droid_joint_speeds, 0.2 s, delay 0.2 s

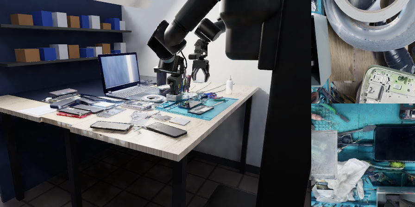R joints -62 -65 99 -138 -16 73 38, 269 -247 121, -1 0 -100, 100 -1 -1, 63. L joints -44 6 -79 -69 123 25 62, 368 -117 42, 9 -23 -97, -2 -97 22, 18. Camera -266 1089 352, 52 -82 -26, -84 -54 0

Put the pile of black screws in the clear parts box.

[0.00, 0.00, 0.00, 0.00, 0.00, 0.00, 0.00, 0.44, 0.00, 0.10, 0.05, -0.24, 0.07, -0.02, 0.18, 0.84]
